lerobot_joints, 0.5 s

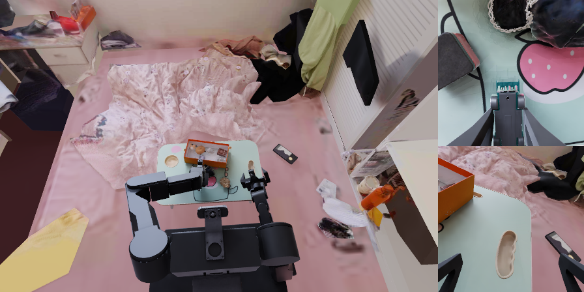R joints 4 11 5 -106 6 2 31, 442 -222 101, 94 1 -34, 12 -95 29, 99. L joints 59 -20 -91 93 81 67 -60, 423 68 43, 11 0 -99, -13 -99 -2, 28. Camera -150 -9 1304, 54 -3 -84, -7 -100 -1
{"right_j1.pos": 4.2, "right_j2.pos": 11.3, "right_j3.pos": 5.2, "right_j4.pos": -105.9, "right_j5.pos": 5.8, "right_j6.pos": 2.1, "right_j7.pos": 31.0, "right_grip.pos": 99, "left_j1.pos": 58.7, "left_j2.pos": -20.1, "left_j3.pos": -91.5, "left_j4.pos": 93.3, "left_j5.pos": 80.9, "left_j6.pos": 67.1, "left_j7.pos": -60.3, "left_grip.pos": 28}

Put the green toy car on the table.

{"right_j1.pos": 4.2, "right_j2.pos": 11.3, "right_j3.pos": 5.2, "right_j4.pos": -105.9, "right_j5.pos": 5.8, "right_j6.pos": 2.1, "right_j7.pos": 31.0, "right_grip.pos": 99, "left_j1.pos": 57.0, "left_j2.pos": -19.8, "left_j3.pos": -91.1, "left_j4.pos": 91.0, "left_j5.pos": 80.7, "left_j6.pos": 65.6, "left_j7.pos": -58.6, "left_grip.pos": 21}
